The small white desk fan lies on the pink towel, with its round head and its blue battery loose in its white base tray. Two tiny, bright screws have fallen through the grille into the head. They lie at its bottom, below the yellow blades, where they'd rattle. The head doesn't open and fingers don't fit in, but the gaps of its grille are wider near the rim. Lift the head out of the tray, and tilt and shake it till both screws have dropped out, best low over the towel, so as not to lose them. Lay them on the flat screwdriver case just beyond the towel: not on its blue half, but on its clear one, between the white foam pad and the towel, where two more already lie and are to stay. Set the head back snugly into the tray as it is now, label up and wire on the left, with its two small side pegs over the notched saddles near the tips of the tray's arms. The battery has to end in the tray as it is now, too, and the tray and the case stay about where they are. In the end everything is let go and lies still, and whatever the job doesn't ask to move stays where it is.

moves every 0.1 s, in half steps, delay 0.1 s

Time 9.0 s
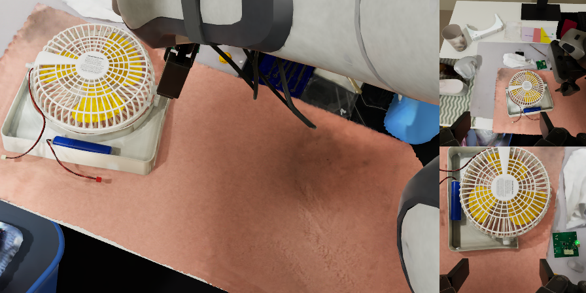C561 R494694383479598504521500598088e550575284 L442618363516587547595500468088e410576214

R497496505
R496496503
R496498503
hold
hold
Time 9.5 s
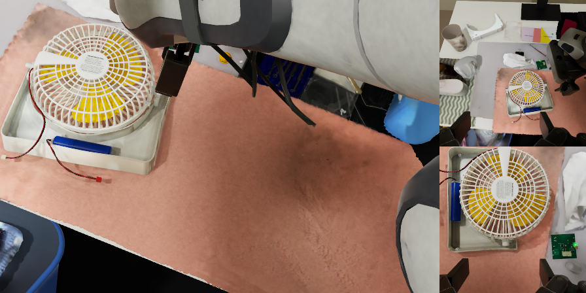C561 R493694384479598505520499598088e550575284 L442618363516587547595500468088e410576214

hold
hold
hold
hold
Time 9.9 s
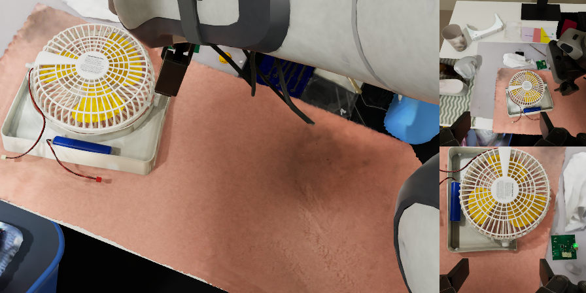C561 R493694384479598504519500598088e550575284 L442618363516587547595500468088e410576214

hold
R502504500498500500460
R502510500500500500460
R500526498500500500460
